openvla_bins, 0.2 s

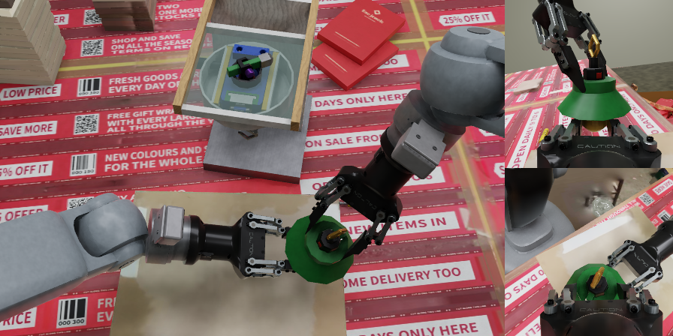R 102 102 755, -43 67 60, -79 -60 10, 58. L 91 123 808, 96 13 24, -3 93 -36, 36. Camera 840, 0 -51 -86

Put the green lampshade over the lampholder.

128 128 128 128 128 128 107 128 128 128 128 128 128 51
